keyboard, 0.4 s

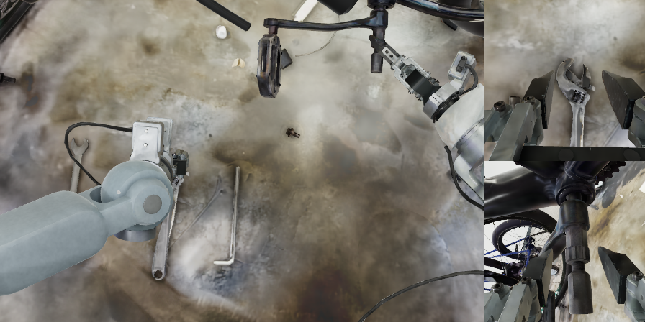R 217 1060 424, -62 19 76, 42 90 12, 44. L -133 1215 284, 3 91 42, 100 1 -8, 43. Camera 1332, 0 98 21, 100 0 0

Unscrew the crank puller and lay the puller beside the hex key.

R> x5
